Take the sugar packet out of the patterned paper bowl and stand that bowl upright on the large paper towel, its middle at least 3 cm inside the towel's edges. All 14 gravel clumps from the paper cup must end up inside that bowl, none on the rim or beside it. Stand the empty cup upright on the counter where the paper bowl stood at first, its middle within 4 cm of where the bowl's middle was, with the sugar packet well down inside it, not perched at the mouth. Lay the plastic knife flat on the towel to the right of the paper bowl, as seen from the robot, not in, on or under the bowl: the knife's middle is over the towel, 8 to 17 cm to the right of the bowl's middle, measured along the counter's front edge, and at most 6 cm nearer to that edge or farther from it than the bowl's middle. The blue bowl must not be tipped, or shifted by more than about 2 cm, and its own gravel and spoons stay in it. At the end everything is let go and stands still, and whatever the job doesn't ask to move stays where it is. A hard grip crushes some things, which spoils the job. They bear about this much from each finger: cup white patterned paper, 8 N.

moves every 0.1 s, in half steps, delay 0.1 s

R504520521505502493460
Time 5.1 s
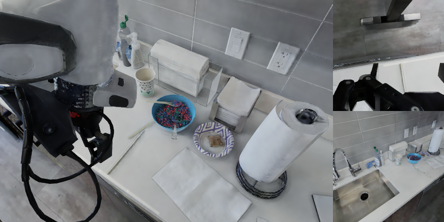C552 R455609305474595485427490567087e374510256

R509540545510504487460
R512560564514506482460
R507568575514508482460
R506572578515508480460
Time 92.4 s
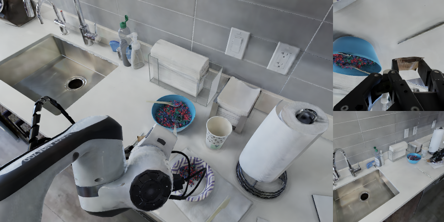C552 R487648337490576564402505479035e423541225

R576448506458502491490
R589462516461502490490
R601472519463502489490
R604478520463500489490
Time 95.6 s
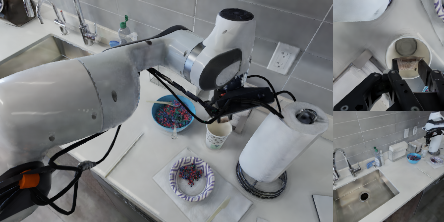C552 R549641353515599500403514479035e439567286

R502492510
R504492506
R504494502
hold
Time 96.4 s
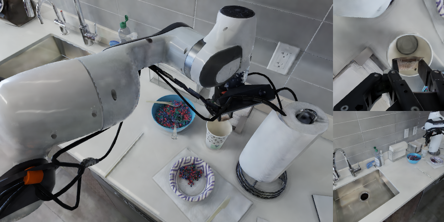C552 R550640354515599500404515478035e439569288

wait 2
R498518499
R499536502
R500550504
R502558505
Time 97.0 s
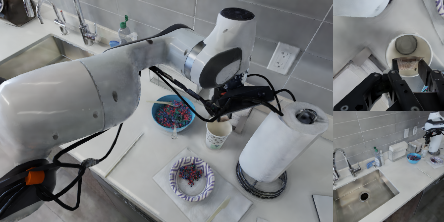C552 R550642354514599500403514478035e440570288

R505554509
R505548509
R505542509
R503536508
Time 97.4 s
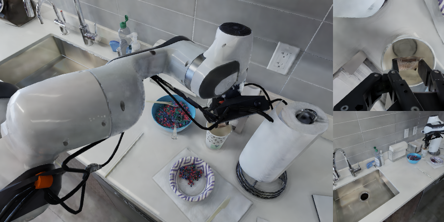C552 R549651354512599500403512477035e440573288

R504532506
R502528505
R502526505
R502518505
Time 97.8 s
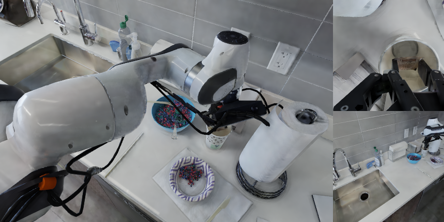C552 R549655354513599500404512477035e441574288

R502516505
R503516503
R503520503
R503520503
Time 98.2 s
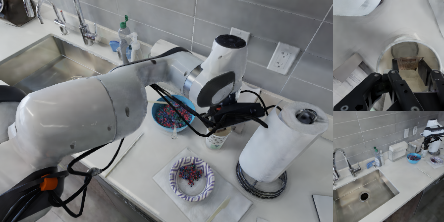C552 R549657354513599500404512476035e441575288

R505516504
R505510504
R505504504
R505502504
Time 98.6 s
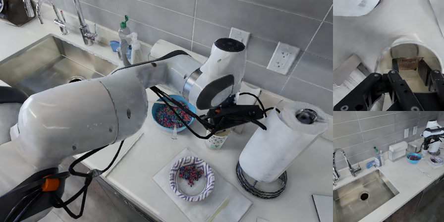C552 R549659354513599500404512476035e441575288

R505502504
R505502504
R503502503
hold
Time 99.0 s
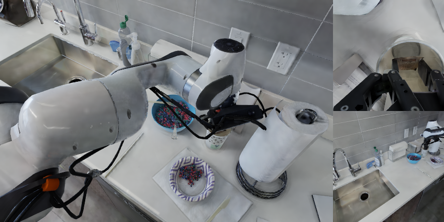C552 R549659354514599501404514477035e441575288

hold
R500496496
R500494494
R500494494
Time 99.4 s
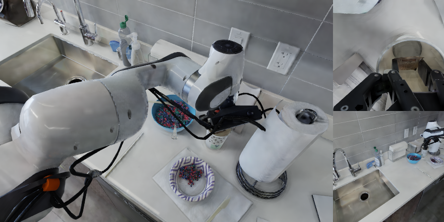C552 R549660355514599501403514478035e441575288

R500494496
R499496497
hold
hold
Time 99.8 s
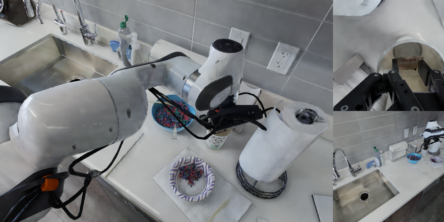C552 R549659354515599500404515478035e441574287

hold
hold
hold
R500500500499500502514
R500500500499500502507
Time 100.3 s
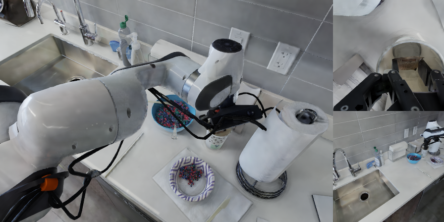C552 R549659354515599500404515478035e441574287

R500500500499500502507
hold
hold
hold
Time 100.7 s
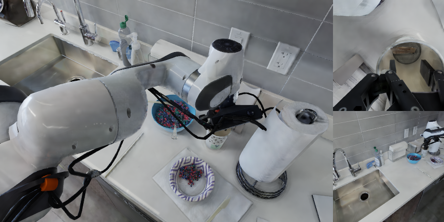C552 R549659354515599500404514478042e441574287

hold
R500500504
R500502506
R501504507
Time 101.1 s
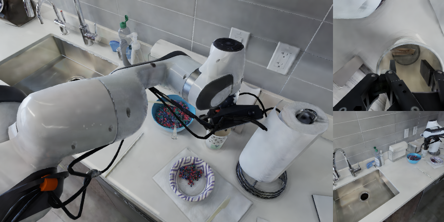C552 R549658353514599499403514478042e441574288

R501506507
R500490504
R502474501
R500458500
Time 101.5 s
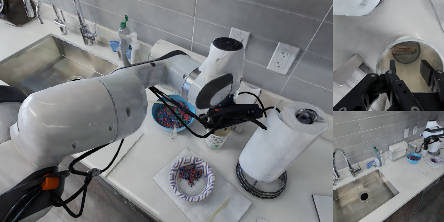C552 R549658354514599499403514478042e441575288

R498446499
R487432495
R475420492
R450408479
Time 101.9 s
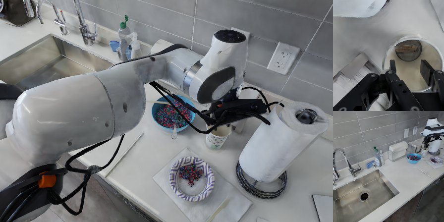C552 R551651354516599499404516478042e440571288

R427404467
R431430464
R440456466
R454484474
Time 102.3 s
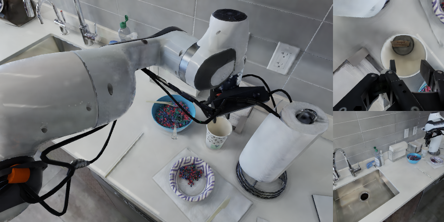C552 R546639352515599499404515477042e438561285

R465500485
R473506493
R477502497
R476502494
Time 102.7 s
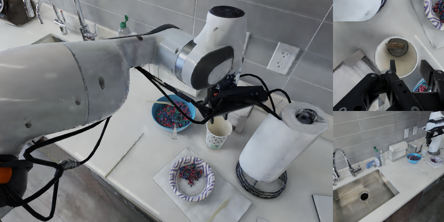C552 R545638351516599500404515478042e437556282

R472510495
R470522498
R473530502498498506500
R483530504
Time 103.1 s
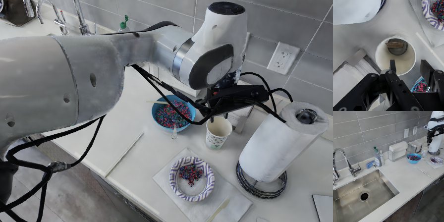C552 R542636350515599500404515478042e436553280

R492520503
R502506501
R508498501
R509496499
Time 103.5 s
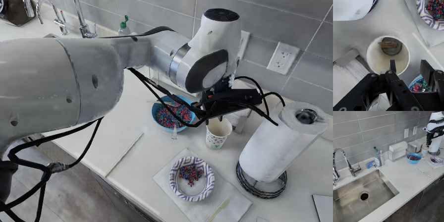C552 R540639350514599500403513478042e436553280

R508496501
R508496501
R507498503
R506500502
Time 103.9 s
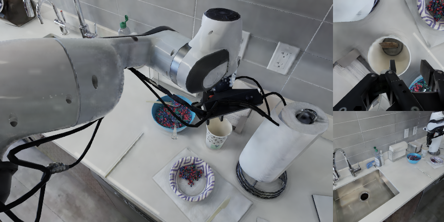C552 R541639350514599500403514478042e436553280

R503502503
R501504503
R501506503
R501506503
R499504502
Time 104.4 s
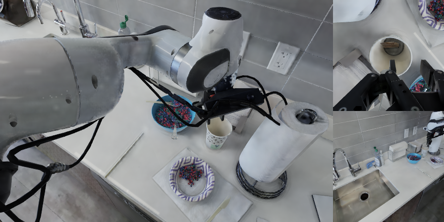C552 R542639350514599500403514478042e436553280

hold
hold
hold
hold
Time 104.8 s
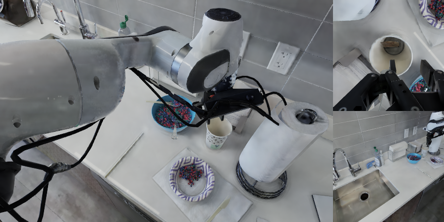C552 R542639350514599501403514478042e436554280

hold
hold
hold
hold
hold
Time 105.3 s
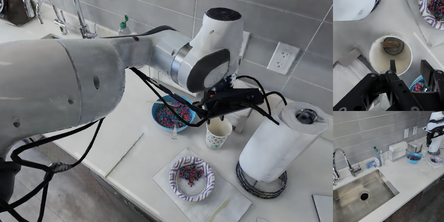C552 R542639350514599500403514478042e436554280

hold
hold
hold
hold
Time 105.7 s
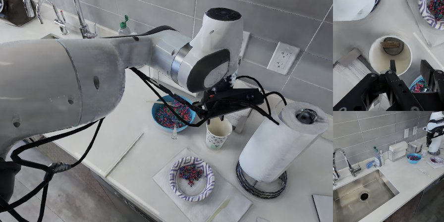C552 R541639350514599500403514478042e436554280

hold
hold
hold
hold
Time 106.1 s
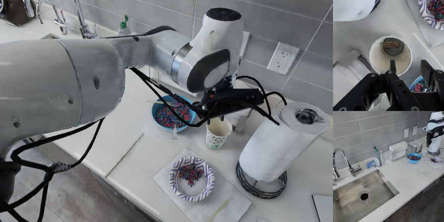C552 R542639350514599500403514478042e436554280

hold
hold
hold
hold
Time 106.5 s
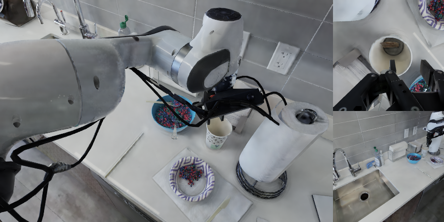C552 R542639350514599500403514478042e436554280

done
